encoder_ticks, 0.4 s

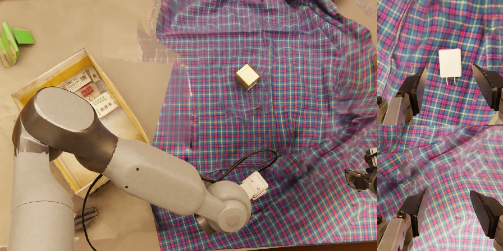R joints 20 -9 -97 123 94 -26 25, 283 -375 151, 30 3 -95, 8 -100 0, 52. L joints -5 -82 93 -106 -117 24 -56, 226 -93 67, 10 -14 -98, -83 -56 0, 53. Camera 146 28 1238, 23 0 -97, -1 -100 0
2271,1949,946,3452,3112,1755,2336,52,1991,1112,3103,846,715,2325,1416,53

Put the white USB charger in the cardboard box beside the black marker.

2271,1949,946,3452,3112,1755,2336,52,2019,1112,3094,868,736,2336,1417,51
